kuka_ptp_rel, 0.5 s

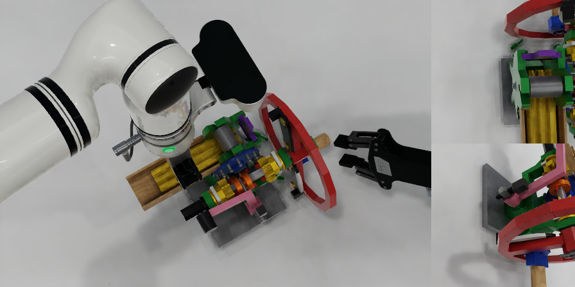R joints 11 104 -97 -59 101 56 -167, 373 -141 74, 42 73 -53, 56 25 79, 29. L joints -79 -89 144 63 -88 -78 12, 364 90 147, 0 -2 -100, -92 -40 1, 13. Camera 165 64 935, 27 -3 -96, -11 -99 0

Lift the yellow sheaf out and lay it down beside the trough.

R: PTP_REL {A1 0.00, A2 -0.02, A3 0.00, A4 0.00, A5 0.03, A6 0.12, A7 0.00}
R: GRIP(30.8)
L: PTP_REL {A1 3.74, A2 4.28, A3 0.14, A4 7.12, A5 0.60, A6 0.42, A7 -1.48}
L: GRIP(0.0)
